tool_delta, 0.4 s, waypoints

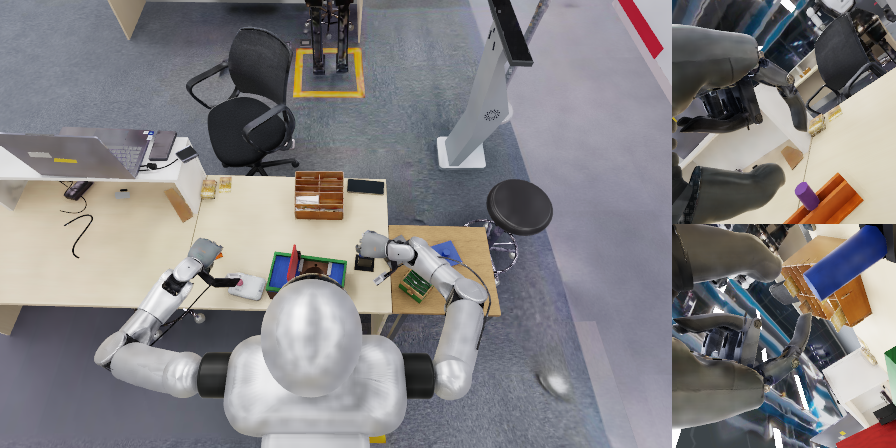R 113 1255 604, -6 68 73, -100 -5 -4, 40, tips 47 119 109, 43 169 117, 15 109 55, -1 115 59, -24 114 57. L -419 1236 550, -26 90 36, -47 21 -86, 36, tips 42 -118 95, 44 -152 129, 17 -105 64, 1 -110 63, -23 -110 63. Camera 1402, 0 88 48, 100 0 0

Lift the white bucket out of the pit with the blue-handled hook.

R472513500508521553499t500500500i500499500l500500500 L500500500500500500504t500500500i500501500r500500500
